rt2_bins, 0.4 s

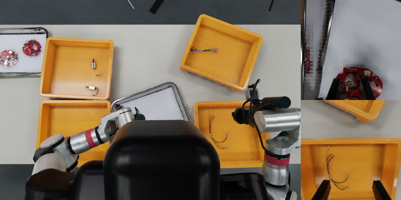R 228 -398 170, 15 -3 -99, -1 -100 3, 65. L 185 75 33, 0 0 -100, 64 -77 0, 28. Camera 163 -9 998, 15 0 -99, -1 -100 0

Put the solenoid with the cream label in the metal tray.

0 128 128 128 128 128 128 0 128 129 139 128 128 128 138
